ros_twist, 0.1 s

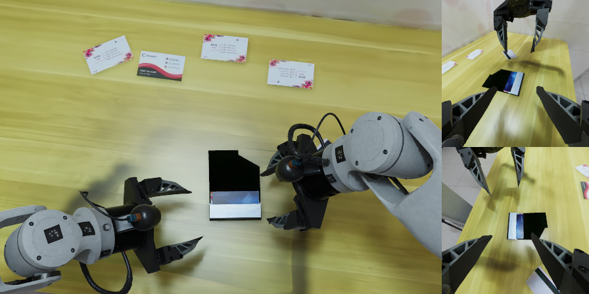R 283 -93 100, -21 53 -82, 98 16 -14, 81. L 239 30 95, 32 -73 -61, -91 -41 0, 81. Camera 154 -29 967, 23 3 -97, 12 -99 0

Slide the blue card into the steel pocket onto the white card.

finished: true
